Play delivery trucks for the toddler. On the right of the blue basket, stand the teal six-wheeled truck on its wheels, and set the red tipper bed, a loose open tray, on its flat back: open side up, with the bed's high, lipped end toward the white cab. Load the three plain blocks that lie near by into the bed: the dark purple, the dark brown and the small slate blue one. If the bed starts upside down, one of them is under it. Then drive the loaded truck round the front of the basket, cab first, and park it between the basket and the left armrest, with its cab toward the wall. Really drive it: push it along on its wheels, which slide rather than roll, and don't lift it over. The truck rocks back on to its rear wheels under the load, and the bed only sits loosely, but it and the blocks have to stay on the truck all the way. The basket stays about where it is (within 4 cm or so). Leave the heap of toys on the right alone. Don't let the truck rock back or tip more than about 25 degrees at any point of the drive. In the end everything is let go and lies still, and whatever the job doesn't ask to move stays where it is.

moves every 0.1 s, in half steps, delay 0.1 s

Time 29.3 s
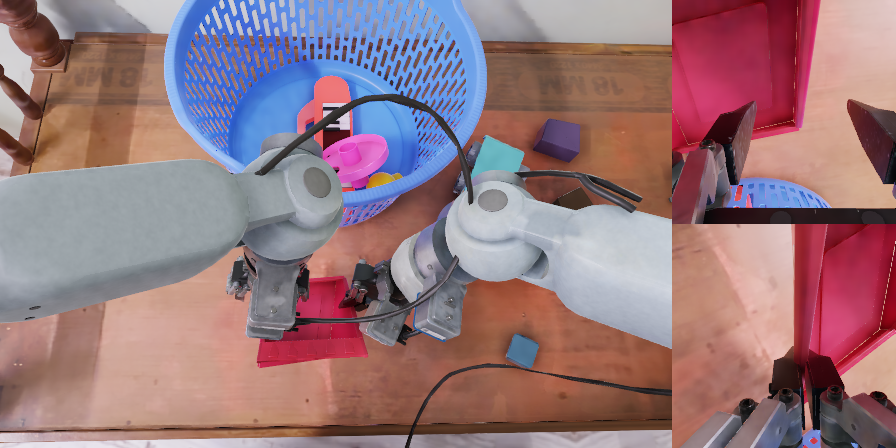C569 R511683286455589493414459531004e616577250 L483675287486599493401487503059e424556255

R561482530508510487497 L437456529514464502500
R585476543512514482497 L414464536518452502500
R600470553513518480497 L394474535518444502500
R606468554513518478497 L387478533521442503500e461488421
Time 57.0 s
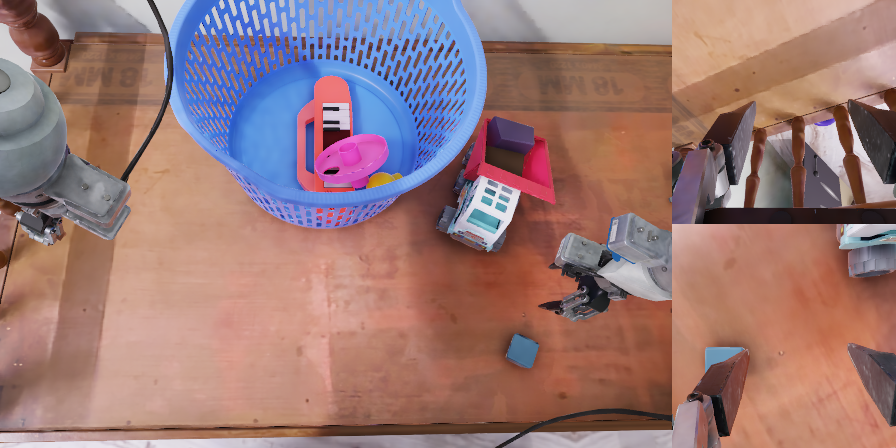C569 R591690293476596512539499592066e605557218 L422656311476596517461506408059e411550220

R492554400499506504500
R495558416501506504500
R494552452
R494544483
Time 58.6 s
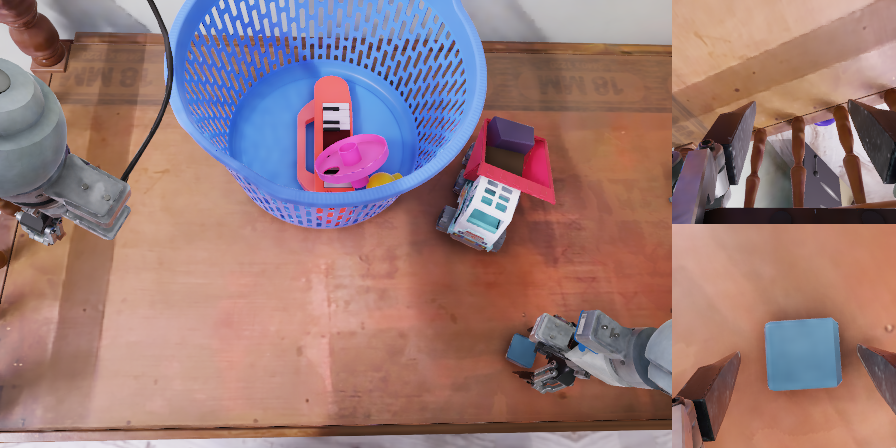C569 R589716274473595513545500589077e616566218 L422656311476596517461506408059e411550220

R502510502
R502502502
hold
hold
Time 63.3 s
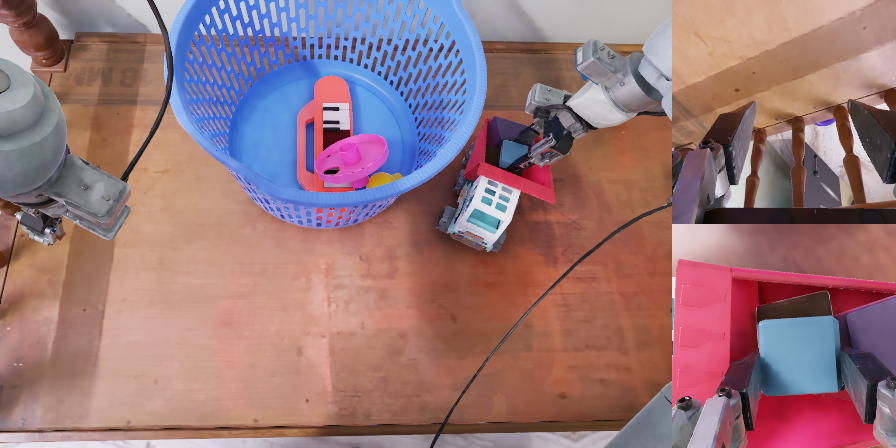C569 R585691353462593500526510596047e601582273 L422656311476596517461506408059e411550220

hold
R498508500
R498514498
R500512498
R499512496
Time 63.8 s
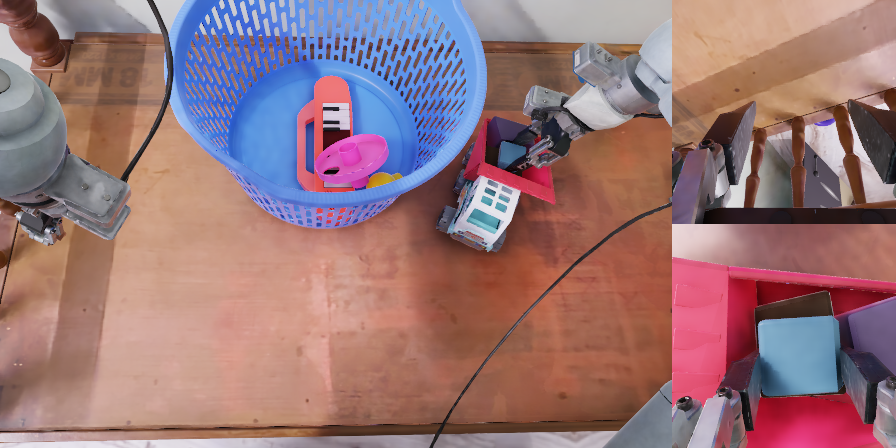C569 R584692353462592501526510596047e601582273 L422656311476596517461506408059e411550220

R498514498
R497512496
R499512496
R500500500
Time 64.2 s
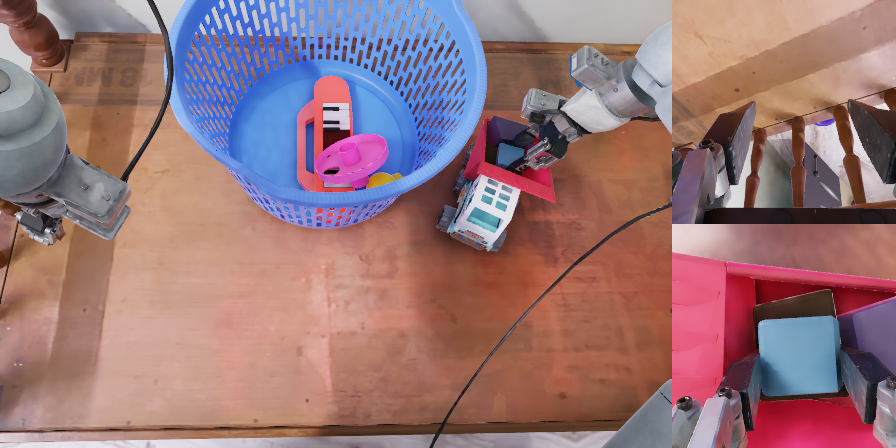C569 R584694354462592501526509596047e601583274 L422656311476596517461506408059e411550220

R500500500500500500490
hold
hold
hold
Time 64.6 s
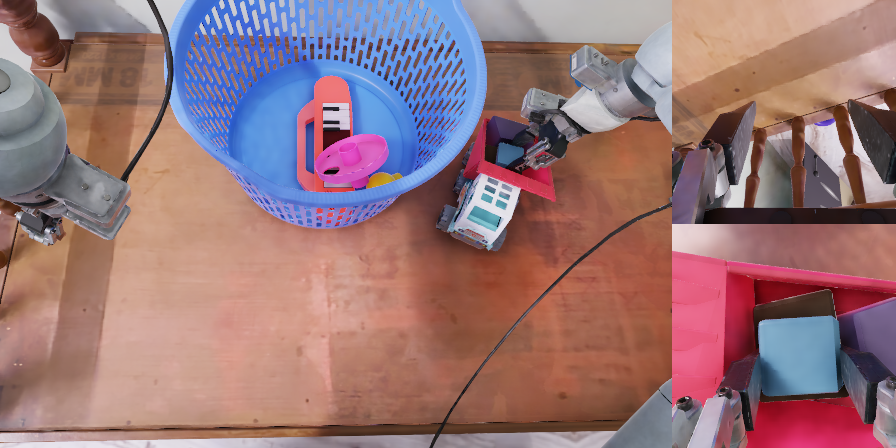C569 R584694354462592502526509596047e601583274 L422656311476596517461506408059e411550220

hold
R500500498500500500514
R500500498500500500509
R504490499500500500508
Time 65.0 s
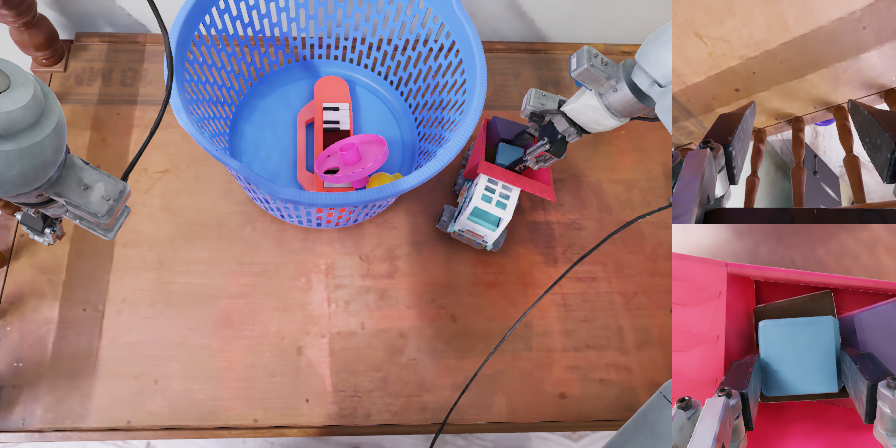C569 R584694354462592501526509596051e601583273 L422656311476596517461506408059e411550220

R506478501
R510452503
R515432504
R512428498506488497500
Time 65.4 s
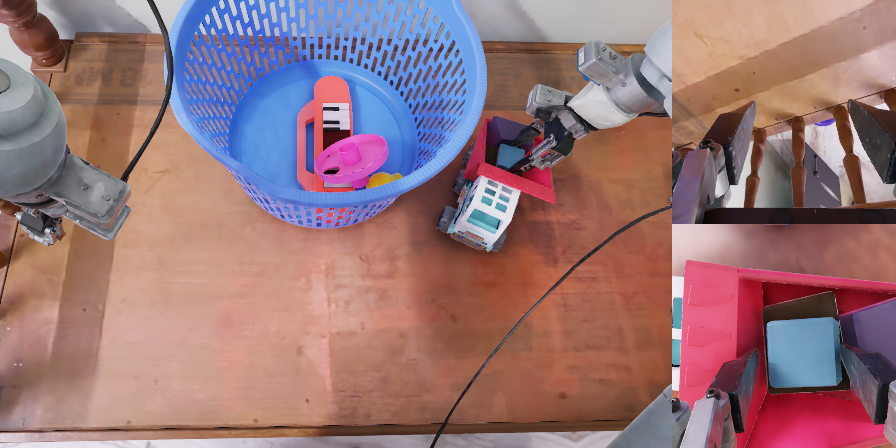C569 R585688352461592500526510596055e601581272 L422656311476596517461506408059e411550220

R507438489507476495500
R495450478509464493500
R488460471509456493500
R479470463511446492500
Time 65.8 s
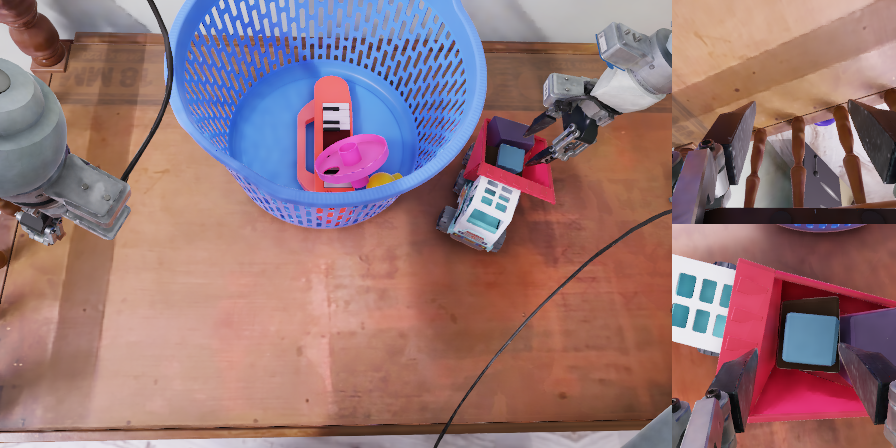C569 R586677349466594498507505600055e600575268 L422656311476596517461506408059e411550220

R474478459513440490500
R470480456513436490500e476458473
R468480456513436490500e480460468
R473482453513436490500
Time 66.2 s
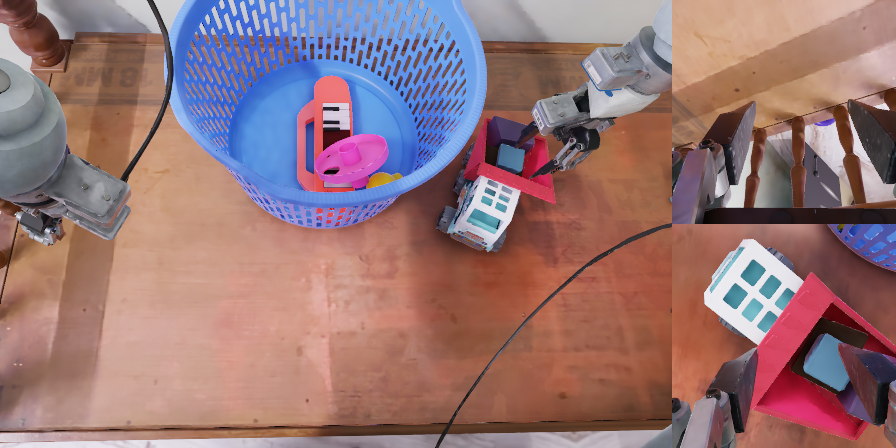C569 R582673341475597493464497593055e597568262 L422656311476596517461506408059e411550220

R471482451513436490500
R469484454513436490500
R466486454513436492500e542500452
R468494456511442492500e561518457
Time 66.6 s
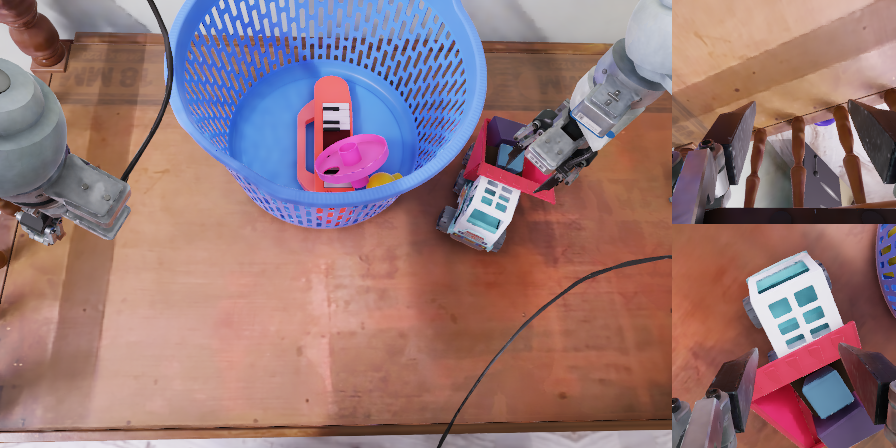C569 R579670332487599493426495567055e597563255 L422656311476596517461506408059e411550220

R466500460509448495500
R472516475506470497500
R484530488502490502500e541538503
R495524495e535536505
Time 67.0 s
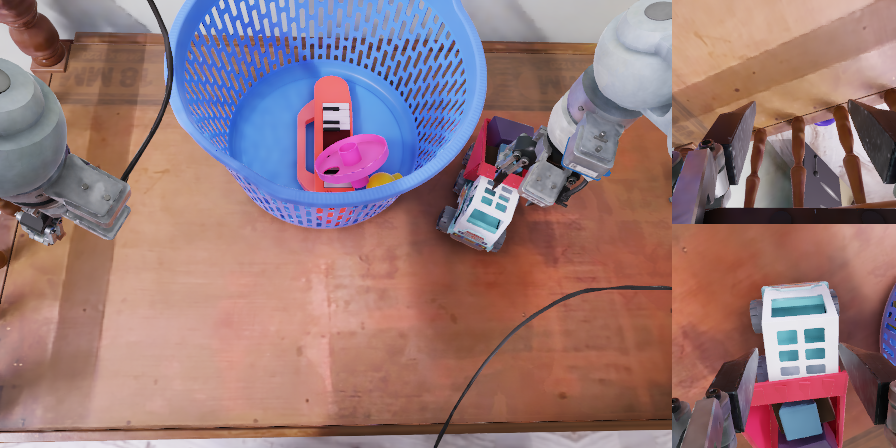C569 R575672326493600496410495543055e605566249 L422656311476596517461506408059e411550220

R494510497
R494498503
hold
hold
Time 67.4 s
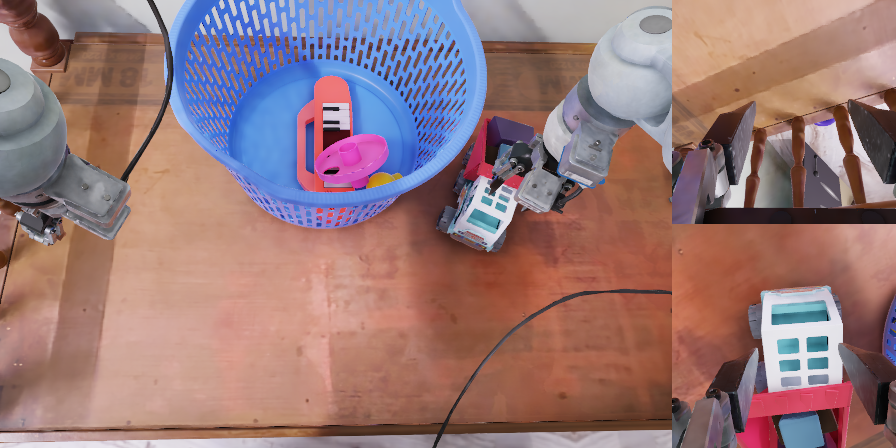C569 R574674325492600496410494543055e610570249 L422656311476596517461506408059e411550220

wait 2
R498506500500500500540
R498514500500500500540
R495534497498500500536
R491550495498500500517e529542518
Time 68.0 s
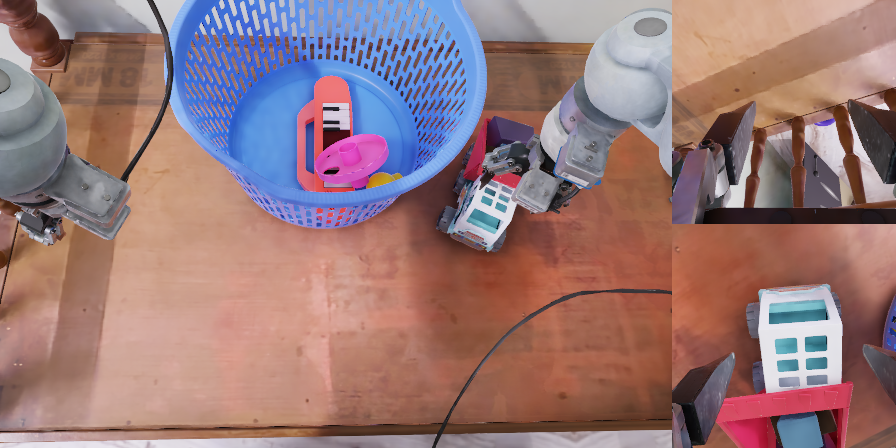C569 R574676326492600496410494543089e610571250 L422656311476596517461506408059e411550220

R491560493498500500507e535550519
R489562491
R489560493
R493558493
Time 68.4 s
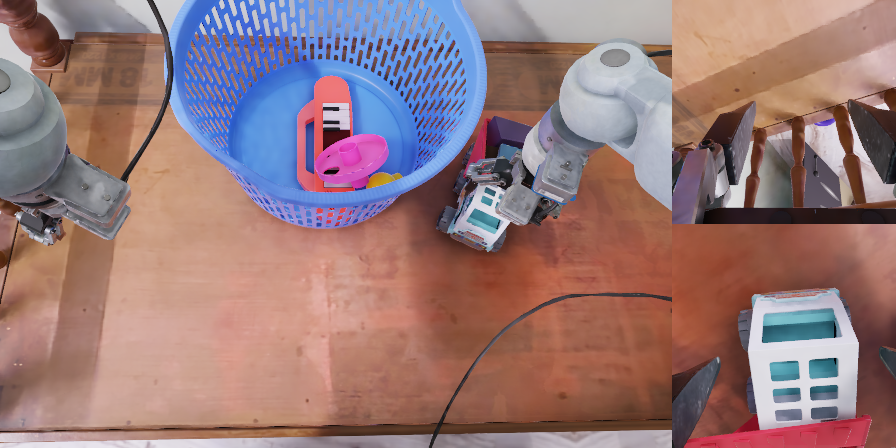C569 R573687326492600496410495543100e614578254 L422656311476596517461506408059e411550220

R495542493e516530512
R497528494e517528506
R495512497
R498504498
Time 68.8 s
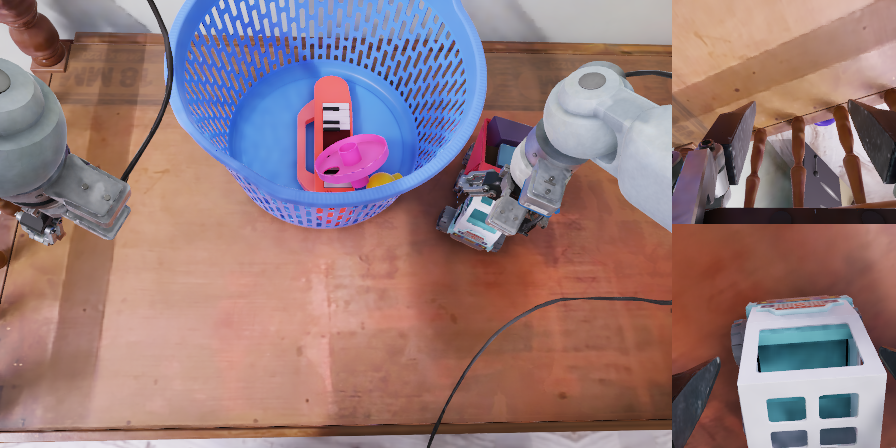C569 R572695325492600495410495543101e616582256 L422656311476596517461506408059e411550220

hold
hold
hold
R500500498500500500460
R500500498500500500460
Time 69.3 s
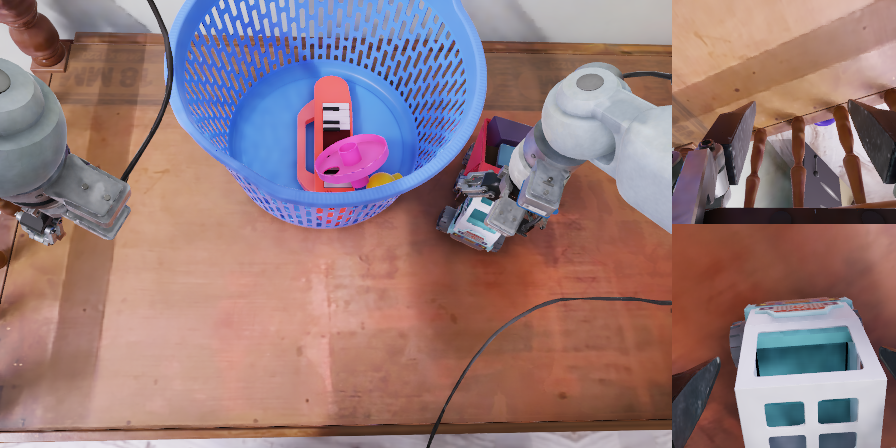C569 R572695325492600495410495543096e616582257 L422656311476596517461506408059e411550220

R500500500500500500460
R500500500500500500460
R500500500500500500460
R500500500500500500460
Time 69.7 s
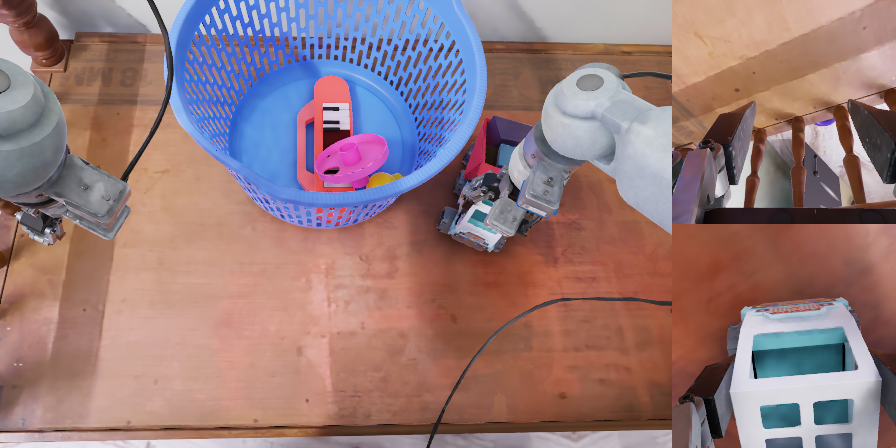C569 R572695325492600495410495543071e616583256 L422656311476596517461506408059e411550220

R500500500500500500460
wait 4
R498504498
R495506495500504500490
R488510487500510500490
R483512482500512500490
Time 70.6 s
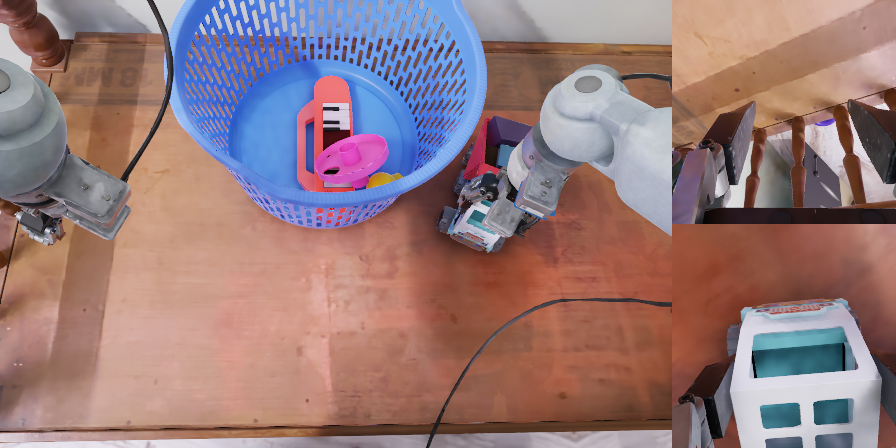C569 R571696325492600496411494545071e616582256 L422656311476596517461506408059e411550220

R476512473500516500490
R469512466498520500490e505502493
R462508457498524500490e503498492
R455504454498524500490
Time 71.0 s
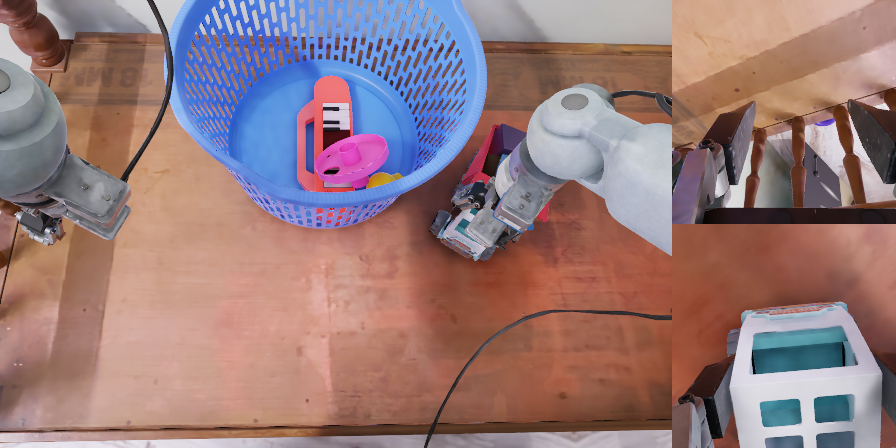C569 R566697320491600498418494557071e617582255 L422656311476596517461506408059e411550220

R451502454498522500490
R450500458498522498490
R448500459498522498490
R446500461500520500490
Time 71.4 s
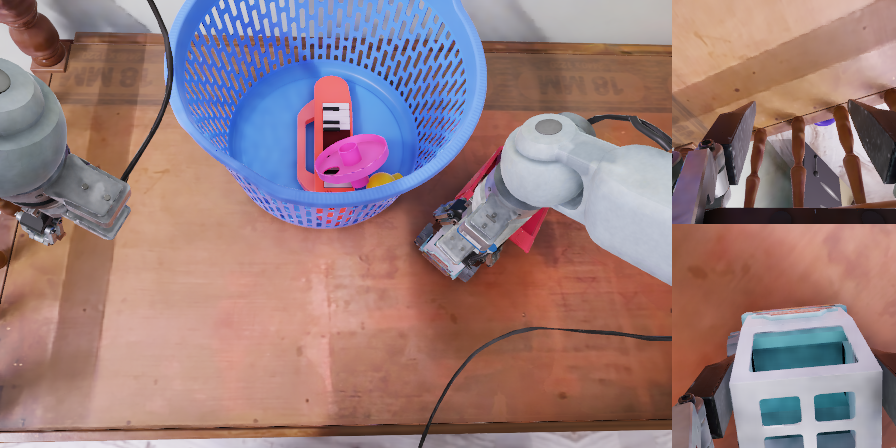C569 R557698313491600499430495571071e616580254 L422656311476596517461506408059e411550220

R447500463500518500490
R445498463498516500490
R443498465497514505490
R443500467495514507490
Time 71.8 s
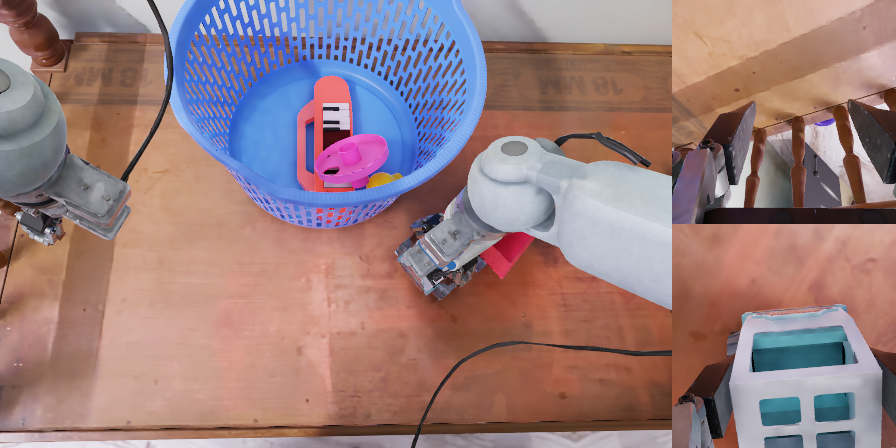C569 R546698306490600499441495581071e613577256 L422656311476596517461506408059e411550220

R445502469495514507490
R443502469495512507490
R441502470493512509490
R442502472493512509490
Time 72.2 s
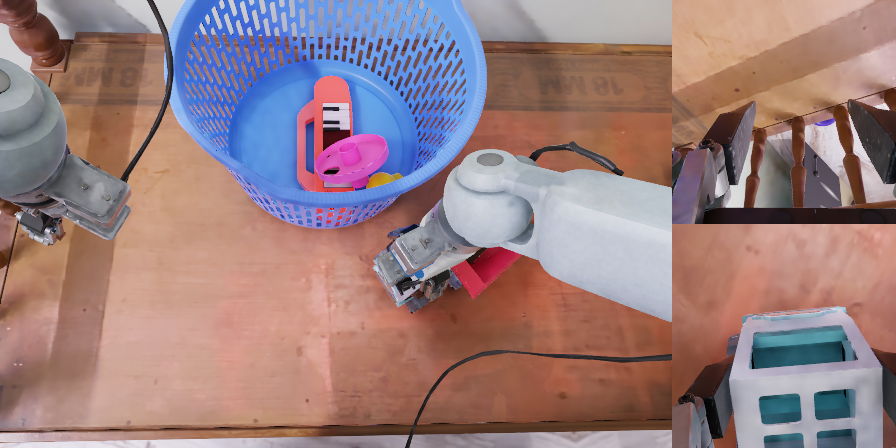C569 R535697301485599498451494587071e611577259 L422656311476596517461506408059e411550220

R442502474495512509490
R440502474495512509490
R440502476495514509490e470488520
R439502480495514507490e465482521
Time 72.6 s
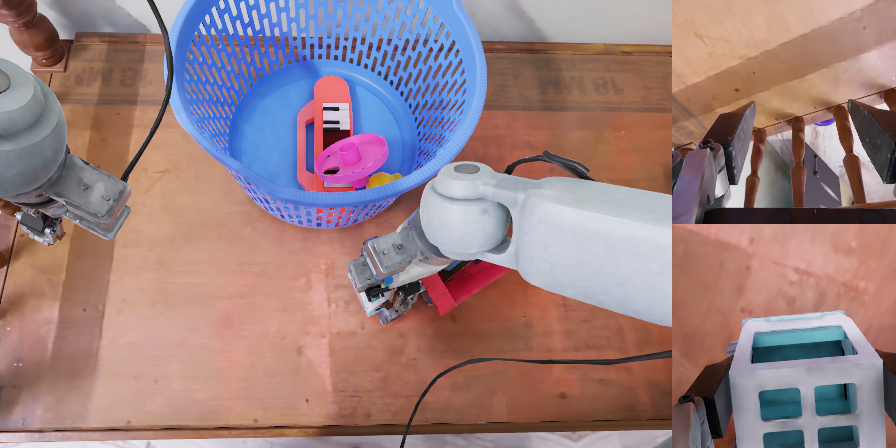C569 R523697297478597497460494592071e608578262 L422656311476596517461506408059e411550220

R443502483497514506490
R440500486497514508490
R440500488495516509490e462484519
R438502490495516509490e450474519
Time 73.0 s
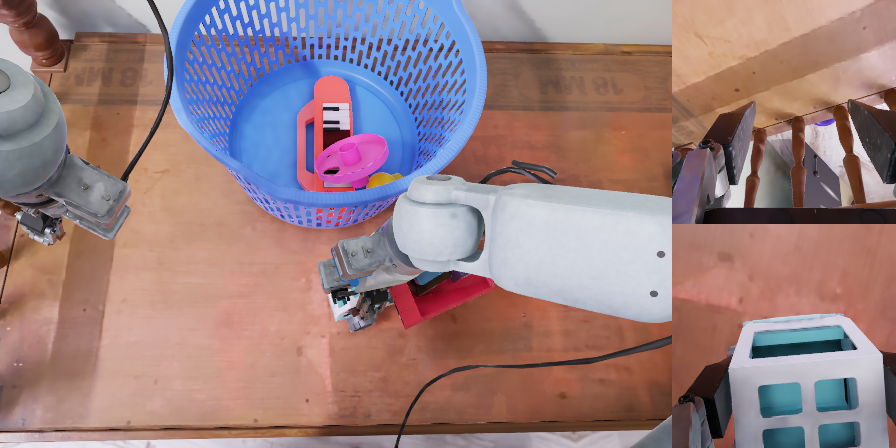C569 R510697295471596497472494596071e603577267 L422656311476596517461506408059e411550220

R443502496499516508490
R441502498499518508490
R439502496497518508490e450482519
R437502498497516508490e439472514
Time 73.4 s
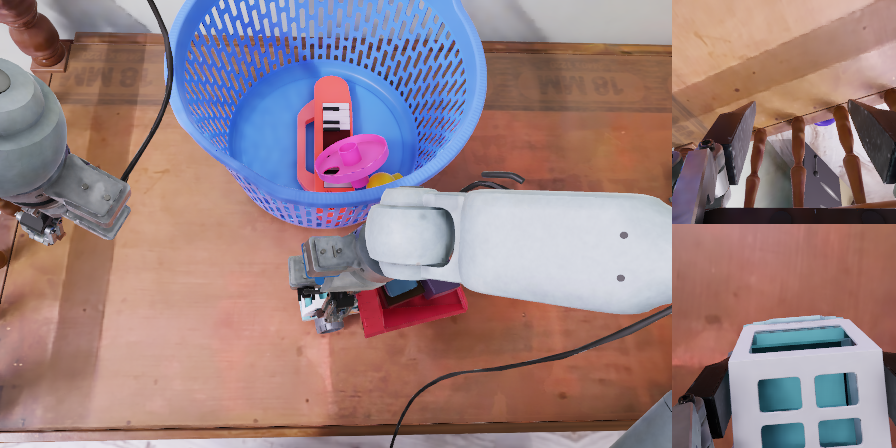C569 R498697294465594500486494599071e595575271 L422656311476596517461506408059e411550220

R445500508499516508490
R443500512499518510490
R439500512499520510490e450490517
R437500511499520508490e442486516
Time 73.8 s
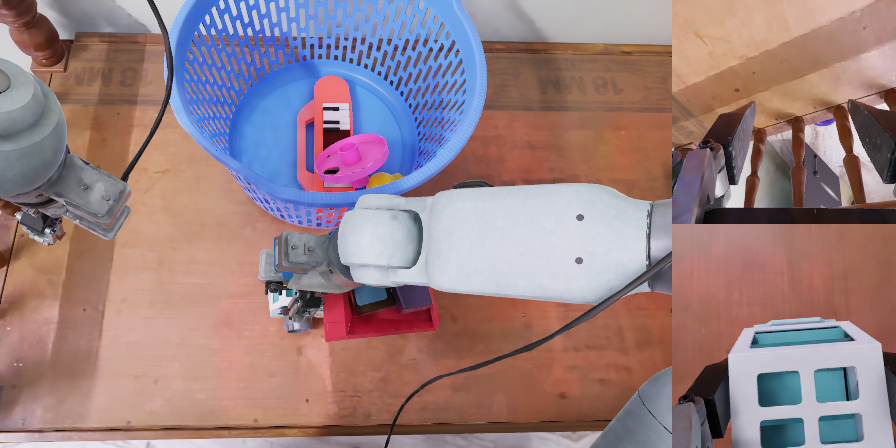C569 R486697296459591504500495600071e586573275 L422656311476596517461506408059e411550220

R442500516501518508490
R440498520501518510490
R440500520501520510490
R440500520501518510490
